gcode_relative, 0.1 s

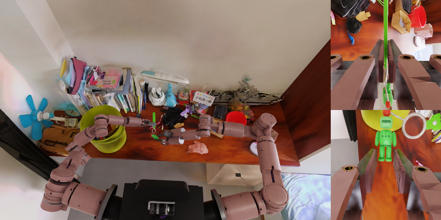R 365 48 232, 20 71 -68, 98 -18 10, 21. L 438 86 263, 25 -75 -61, -15 -65 74, 4. Camera -101 -16 1301, 53 3 -85, 5 -100 0

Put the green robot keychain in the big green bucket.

T1 G91 G1 X0.2 Y-0.1 Z0.8 A0.0 B0.1 C-0.5 S41.7
T2 G91 G1 X0.0 Y0.0 Z0.0 A-0.1 B0.2 C0.1 S0.0
